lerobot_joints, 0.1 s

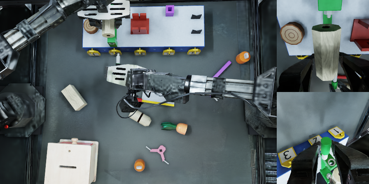R joints -10 21 1 -19 35 -82, 134 76 112, 27 50 -82, 1 85 52, 18. L joints 38 24 -19 0 86 -54, 276 104 143, -2 4 -100, 1 -100 -4, 40. Camera -5 -37 868, 8 6 -99, 0 -100 -6
{"right_j1.pos": -9.8, "right_j2.pos": 21.2, "right_j3.pos": 0.9, "right_j4.pos": -18.7, "right_j5.pos": 35.3, "right_j6.pos": -81.7, "right_grip.pos": 29, "left_j1.pos": 38.2, "left_j2.pos": 24.1, "left_j3.pos": -19.1, "left_j4.pos": -0.4, "left_j5.pos": 86.0, "left_j6.pos": -53.6, "left_grip.pos": 65}

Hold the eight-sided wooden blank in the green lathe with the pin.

{"right_j1.pos": -12.3, "right_j2.pos": 23.6, "right_j3.pos": -2.7, "right_j4.pos": -16.0, "right_j5.pos": 32.7, "right_j6.pos": -87.5, "right_grip.pos": 8, "left_j1.pos": 38.1, "left_j2.pos": 23.5, "left_j3.pos": -19.5, "left_j4.pos": -0.1, "left_j5.pos": 84.7, "left_j6.pos": -53.3, "left_grip.pos": 47}
